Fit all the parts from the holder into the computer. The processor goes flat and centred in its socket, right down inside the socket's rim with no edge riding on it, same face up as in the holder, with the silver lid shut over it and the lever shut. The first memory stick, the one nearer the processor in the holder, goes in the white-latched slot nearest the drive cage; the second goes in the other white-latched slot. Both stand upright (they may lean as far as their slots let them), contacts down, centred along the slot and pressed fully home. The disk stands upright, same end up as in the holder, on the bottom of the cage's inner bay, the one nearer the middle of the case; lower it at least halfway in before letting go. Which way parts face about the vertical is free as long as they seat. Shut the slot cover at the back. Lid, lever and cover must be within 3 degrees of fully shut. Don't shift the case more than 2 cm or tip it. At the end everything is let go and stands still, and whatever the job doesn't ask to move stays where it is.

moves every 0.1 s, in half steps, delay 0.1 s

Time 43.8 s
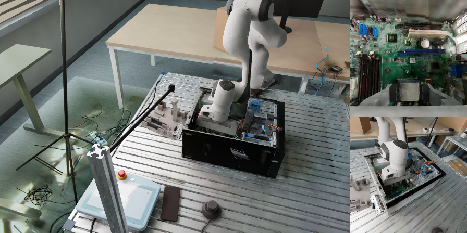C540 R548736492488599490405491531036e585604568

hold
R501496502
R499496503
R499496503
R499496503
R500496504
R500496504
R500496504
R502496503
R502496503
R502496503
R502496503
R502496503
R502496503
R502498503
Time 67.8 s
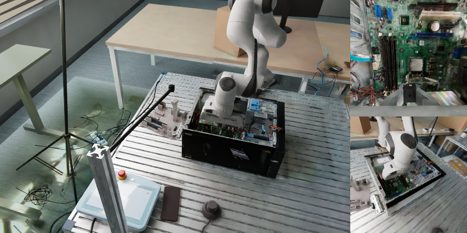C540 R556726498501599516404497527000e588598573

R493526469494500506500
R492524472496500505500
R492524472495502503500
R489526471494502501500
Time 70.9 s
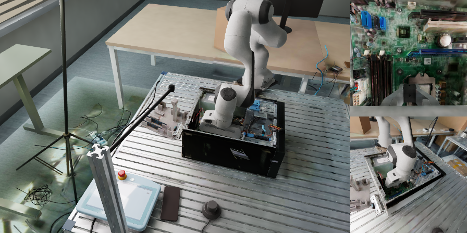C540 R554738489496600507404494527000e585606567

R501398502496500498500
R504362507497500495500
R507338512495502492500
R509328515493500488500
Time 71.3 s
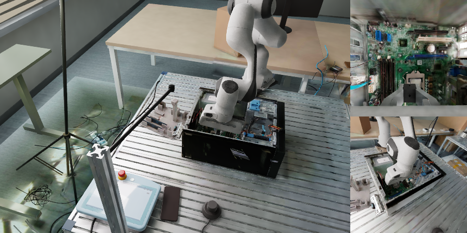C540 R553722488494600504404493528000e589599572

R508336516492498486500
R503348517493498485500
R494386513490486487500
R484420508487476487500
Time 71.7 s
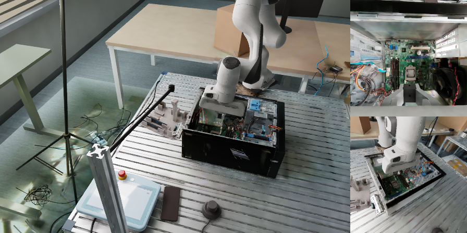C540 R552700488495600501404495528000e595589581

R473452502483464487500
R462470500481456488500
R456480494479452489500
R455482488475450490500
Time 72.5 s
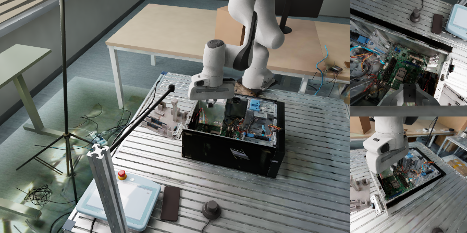C540 R539688490501599484401498486000e594586589

R432502474470450490500
R427508473469450488500
R423512470468450490500
R419514472467448488500
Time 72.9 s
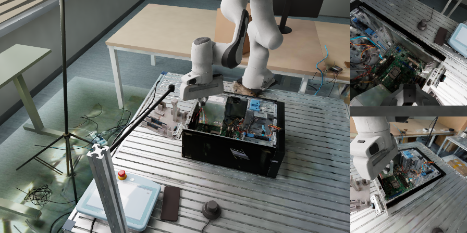C540 R529687491507596475409496458000e587589592

R422514473467448488500
R425512474468448487500
R428510474468448487500
R429506473467448485500
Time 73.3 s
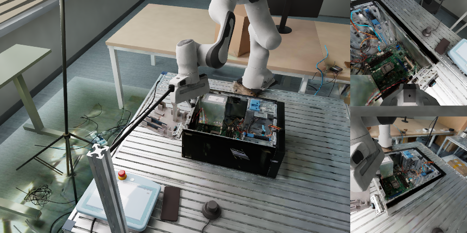C540 R519690491514594469421492439000e578594593

R430504475465448486500
R429504476465448486500
R427504477464448487500
R425506478464448487500
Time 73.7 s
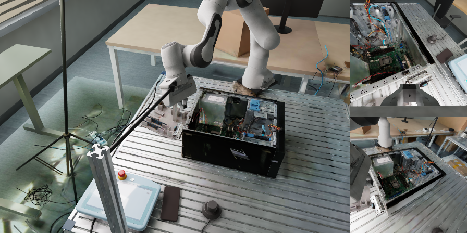C540 R509692491527590465442486420000e567604595

R426510480464448487500
R427514482465448489500
R433526483468454490500
R437536485470460493500
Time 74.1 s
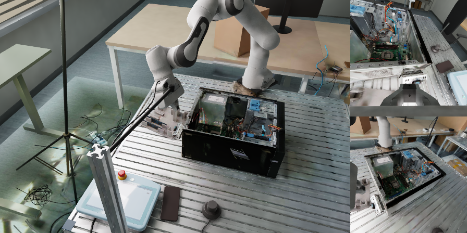C540 R501694490539584463463477410000e559615594

R447558486477472493500
R458576486482484494500
R469574484487490494500
R477580486488494496500
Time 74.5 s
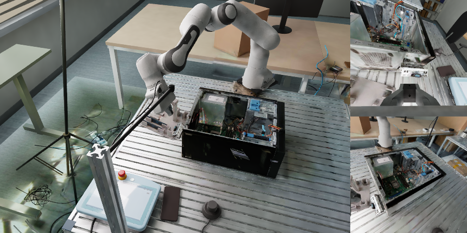C540 R496704490545581462471473408000e553626592

R479582489490494499500
R480570491491496501500e489556479
R480566491491498501500
R479558489489498502500
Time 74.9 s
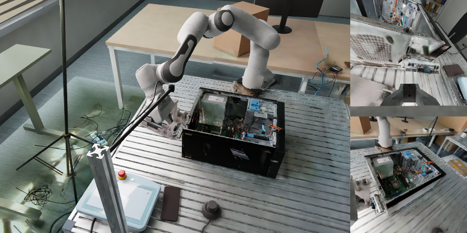C540 R496716490546581463473474408000e551633591

R481540488488498500500
R492528484488500500500
R501520483488500500500
R507514481488500500500
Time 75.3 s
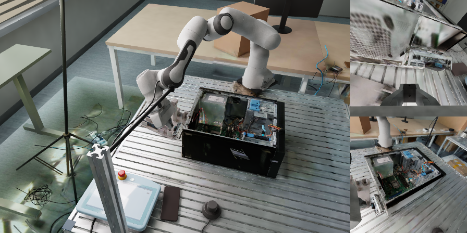C540 R496721490546581463473473408000e551636589

R512510485490500499500
R513504487490500499500
R513500490490500499500
R513494490490500499500
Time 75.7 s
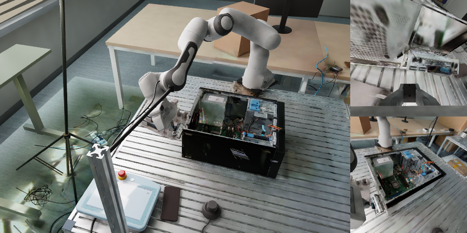C540 R499723488546581463473473408000e551636589

R514490492490500499500
R514486492490500499500
R508486495492500498500
R503486498492500498500
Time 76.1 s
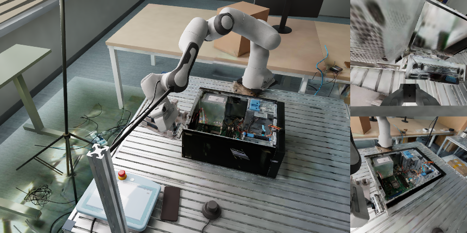C540 R501724487546581463474472408000e551635589

R499486498492502498500
R497488499492502498500
R497488499492502498500
R497490499492502498500
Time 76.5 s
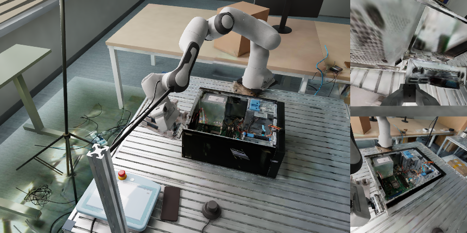C540 R502723486545581463474472407000e552635589

R497490499491502496500
R498490501491502496500
R498494501493500497500
hold
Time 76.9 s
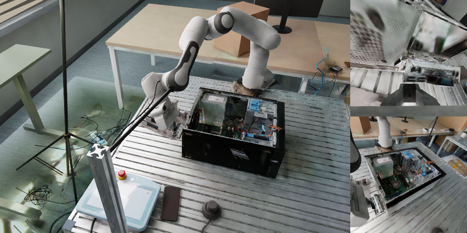C540 R501722487546579460473470409000e551634590

hold
R502500496
R502500496
hold
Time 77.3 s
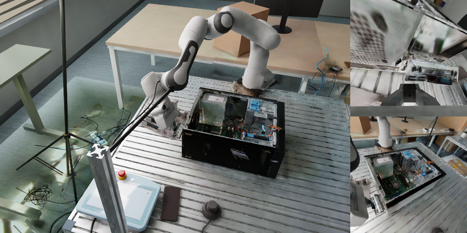C540 R501722487546579459473469409000e551634590

hold
R502496499
R505490497
R508486497
R510482496
R507484500
R506484501
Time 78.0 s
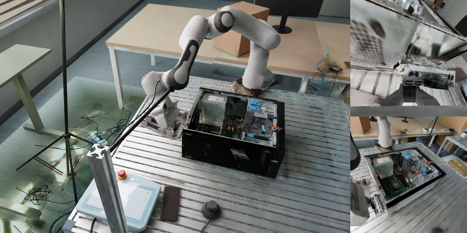C540 R502720486546579459474468409000e552633590

R502482503
R502480503
R502482503
R504478502
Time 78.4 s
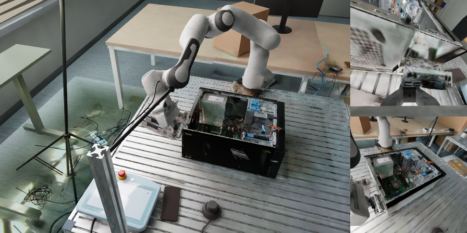C540 R502718486546579459474468409000e552632590

R507478503
R507476503
R507476503
R510476501
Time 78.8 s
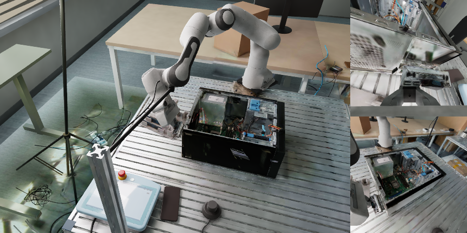C540 R502716486545579459474468409000e552630591

R513476502
R513476502
R513478502
R517478501
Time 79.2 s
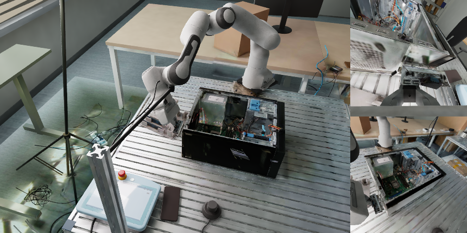C540 R502713485545579459475467409000e553629591

R517478501504502495500
R520478502504502495500
R520480502504502495500
R522482501504504495500
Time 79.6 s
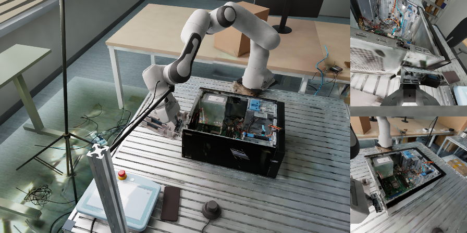C540 R504710485545579459475466409000e553627592

R522484501504504495500
R522484501504504495500
R517488501505504497500
R517488501505504497500
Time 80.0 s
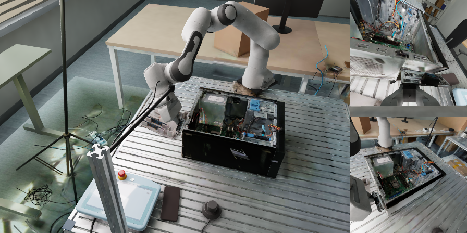C540 R506708485546579459476467409000e554625592

R516486499505506497500
R518484498505506497500
R514486500505506497500
R514490500503506498500
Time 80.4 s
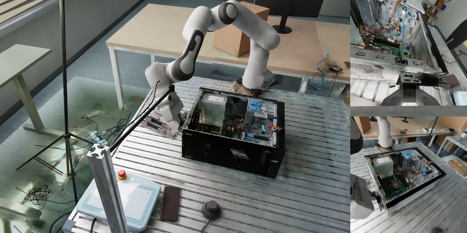C540 R508707484547579460476467409000e555623592

R513492499503506498500
R515494498503506498500
R518496498503506498500
R518496498503506498500
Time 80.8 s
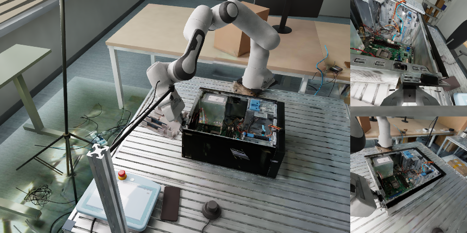C540 R510707484547579459476467409000e555622592

R518496498503506498500
R520496497503506498500
R521496496505506497500
R526498496505506497500
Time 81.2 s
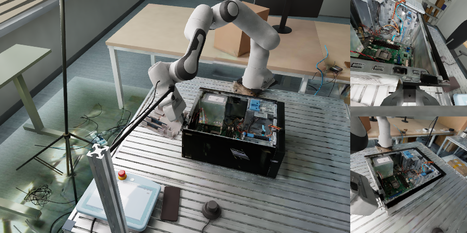C540 R511706483546579459476467409000e556621593

R529500494505506497500
R529502494504504495500
R534502493504504495500
R537502491504502495500
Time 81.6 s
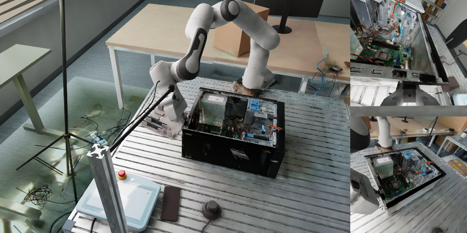C540 R512706483545579459475467409000e556620593

R543502490504502495500
R548502489505502492500
R500500500500500500500
hold
